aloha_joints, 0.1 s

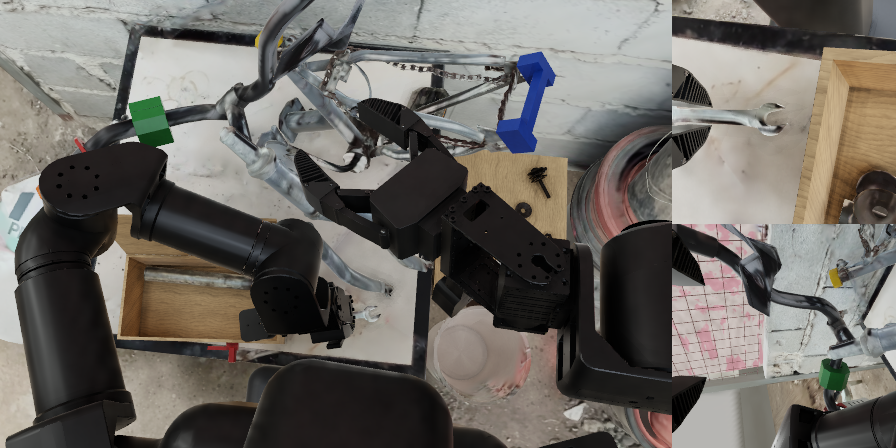R joints 41 -123 -85 -139 34 -15 38, 354 38 552, 62 71 -33, -72 68 10, 73. L joints -86 26 -110 -127 -66 -51 -45, 209 1 55, 6 -25 -97, 97 22 0, 15. Camera 155 13 1051, 22 2 -98, 9 -100 0
[-1.497, 0.461, -1.915, -2.218, -1.156, -0.896, -0.791, 0.16, 0.713, -2.140, -1.488, -2.432, 0.595, -0.262, 0.660, 0.77]

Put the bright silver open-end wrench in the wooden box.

[-1.500, 0.477, -1.914, -2.233, -1.178, -0.887, -0.776, 0.00, 0.713, -2.140, -1.488, -2.432, 0.595, -0.262, 0.660, 0.77]
